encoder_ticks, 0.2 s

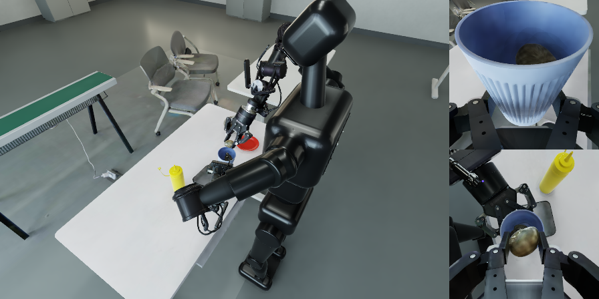R joints 116 -19 -18 115 122 -28 20, 273 30 303, 23 46 -86, 96 -26 12, 40. L joints -51 37 21 -98 133 26 13, 290 39 162, 39 -84 -38, -92 -38 -11, 65. Camera -117 664 1010, 39 -59 -71, -83 -55 0
3371,1834,1847,3352,3441,1729,2274,40,1465,2467,2292,938,3565,2345,2197,65

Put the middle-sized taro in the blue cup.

3330,1883,1827,3321,3392,1760,2271,0,1465,2467,2292,938,3565,2345,2197,24
